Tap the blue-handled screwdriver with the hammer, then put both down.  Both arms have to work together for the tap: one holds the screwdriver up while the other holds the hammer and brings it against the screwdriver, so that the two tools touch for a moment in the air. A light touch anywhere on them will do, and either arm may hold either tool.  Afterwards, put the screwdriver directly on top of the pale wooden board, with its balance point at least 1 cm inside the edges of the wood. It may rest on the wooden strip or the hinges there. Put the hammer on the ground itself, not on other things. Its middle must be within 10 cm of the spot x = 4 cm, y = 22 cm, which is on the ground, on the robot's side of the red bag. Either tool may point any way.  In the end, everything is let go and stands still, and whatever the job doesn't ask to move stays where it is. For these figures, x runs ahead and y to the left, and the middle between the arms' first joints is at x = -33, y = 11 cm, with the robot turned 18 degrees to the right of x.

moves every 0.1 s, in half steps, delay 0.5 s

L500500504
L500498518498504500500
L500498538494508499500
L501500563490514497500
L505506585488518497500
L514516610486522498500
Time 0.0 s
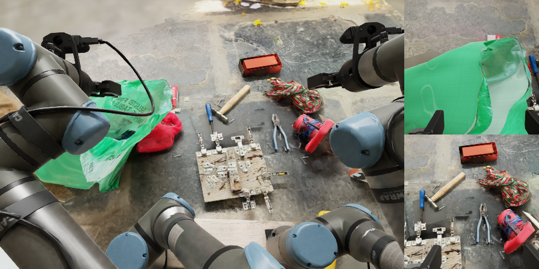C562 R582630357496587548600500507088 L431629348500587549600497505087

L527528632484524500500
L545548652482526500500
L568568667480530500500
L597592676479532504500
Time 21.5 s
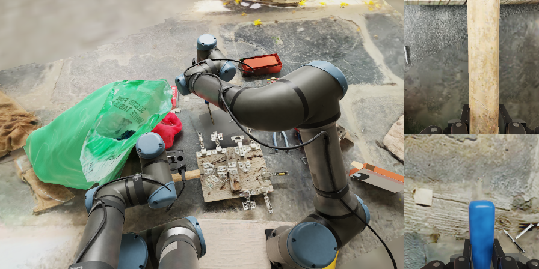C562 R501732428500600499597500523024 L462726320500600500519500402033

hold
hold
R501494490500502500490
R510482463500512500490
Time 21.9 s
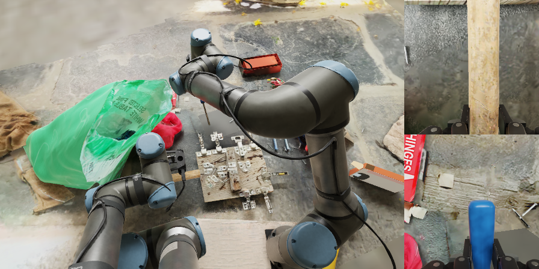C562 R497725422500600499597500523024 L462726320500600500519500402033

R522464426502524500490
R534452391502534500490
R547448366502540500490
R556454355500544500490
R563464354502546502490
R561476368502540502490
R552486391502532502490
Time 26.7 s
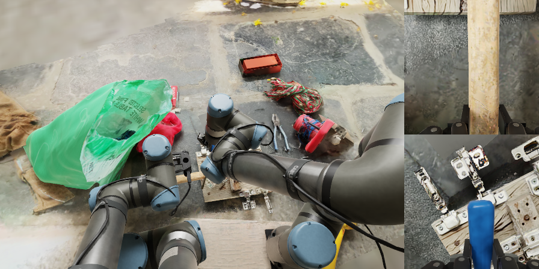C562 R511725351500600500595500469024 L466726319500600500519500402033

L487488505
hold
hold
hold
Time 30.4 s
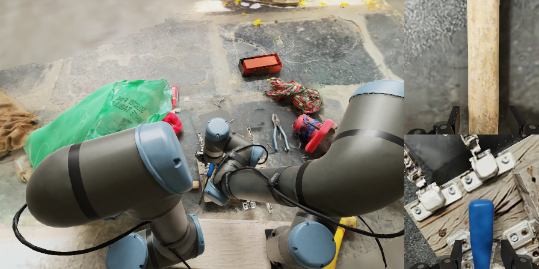C562 R509741339500600500595500467046 L460751323500600500502500400055

R500472500 L500472500
R500444500 L500444500
R498406502 L500408502
R498392502 L500396500
R496424502 L500428502
R496468502 L500472500
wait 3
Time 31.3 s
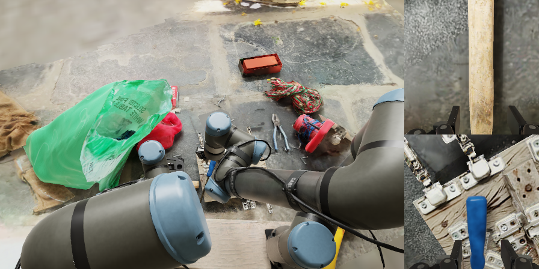C562 R510727339501600499595499467046 L460737323500600499502499400055

hold
hold
hold
hold
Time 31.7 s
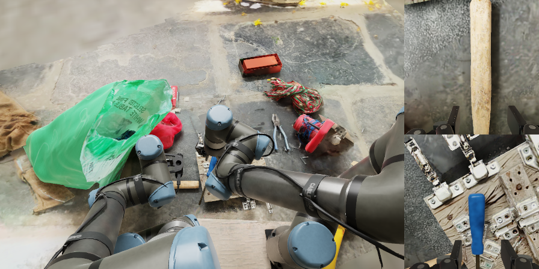C562 R510723339500600499595499467046 L459733323500600500502500400055

hold
hold
hold
hold
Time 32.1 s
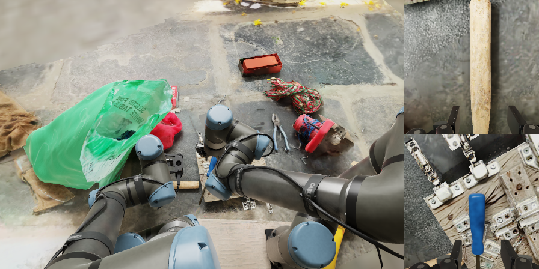C562 R510723339500600500595499467046 L460734323500600500502500400055

hold
hold
hold
hold
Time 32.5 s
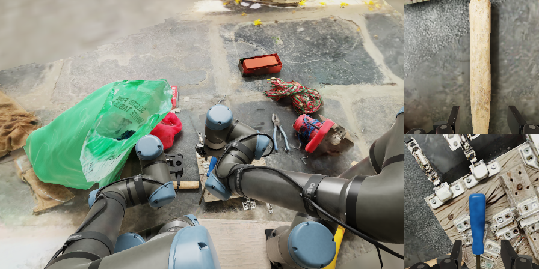C562 R509723339500600500595500467046 L460734323500600500502500400055

done
